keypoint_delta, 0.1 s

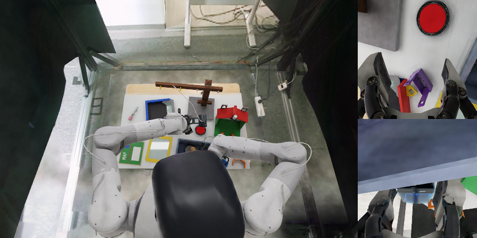R 228 1228 247, 14 98 -10, 55 0 83, 53. L 63 1130 440, 39 86 32, 7 32 -94, 78. Camera 1239, -1 92 39, 100 1 0

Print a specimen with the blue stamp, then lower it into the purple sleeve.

R502500501522500534477500466 L477481483505495538513476512
